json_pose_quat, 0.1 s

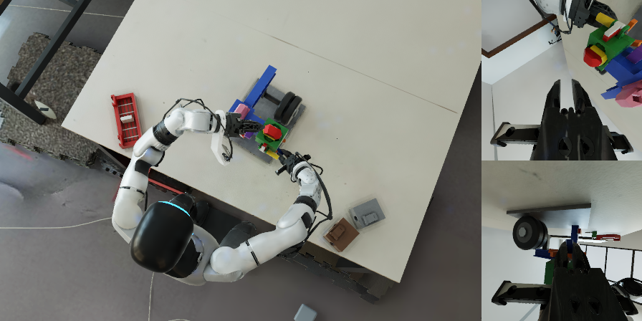R 384 -145 85, 42 69 -59, -88 47 -6, 10. L 374 -68 279, 43 -80 -41, 19 52 -83, 20. Camera 27 -169 1398, 21 9 -97, 41 -91 0
{"right": {"position": [0.384, -0.145, 0.085], "rotation": [0.402, -0.469, 0.759, 0.206], "gripper": 0.010}, "left": {"position": [0.374, -0.068, 0.279], "rotation": [0.240, -0.028, 0.840, -0.487], "gripper": 0.020}}

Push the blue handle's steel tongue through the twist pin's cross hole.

{"right": {"position": [0.381, -0.145, 0.072], "rotation": [0.394, -0.468, 0.763, 0.210], "gripper": 0.000}, "left": {"position": [0.374, -0.068, 0.280]}}
